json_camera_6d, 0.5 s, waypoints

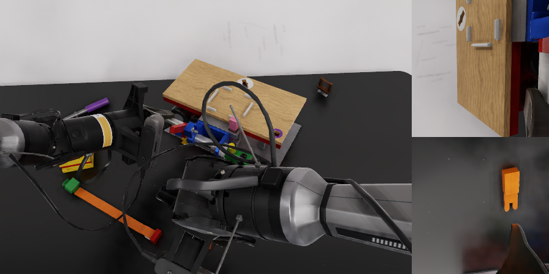R 1 128 521, 0 33 95, -90 -41 14, 33. L -74 -33 630, 66 -19 73, -22 88 43, 11. Camera 567, -3 -62 -78
{"right": {"position": [0.001, 0.128, 0.521], "rotation": [-0.437, 0.850, -0.295, -0.899, -0.414, 0.140], "gripper": 0.033}, "left": {"position": [-0.074, -0.033, 0.630], "rotation": [0.720, 0.441, -0.536, -0.218, 0.877, 0.429], "gripper": 0.011}}

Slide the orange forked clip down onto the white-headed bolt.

{"right": {"position": [-0.002, 0.144, 0.520], "rotation": [-0.306, 0.910, -0.279, -0.944, -0.254, 0.209], "gripper": 0.034}, "left": {"position": [-0.067, -0.030, 0.626], "rotation": [0.704, 0.451, -0.549, -0.219, 0.873, 0.436], "gripper": 0.000}}
